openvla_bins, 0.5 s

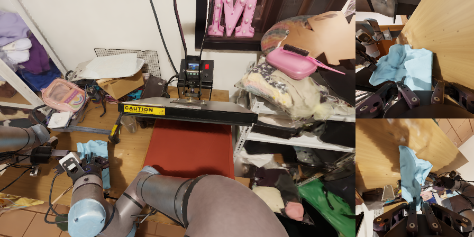R -336 146 645, -43 -29 85, -90 13 -41, 13. L -449 175 784, 93 12 35, -37 35 86, 74. Camera 752, -5 -62 -78

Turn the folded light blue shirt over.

128 128 128 128 128 128 1 134 128 127 130 134 127 157
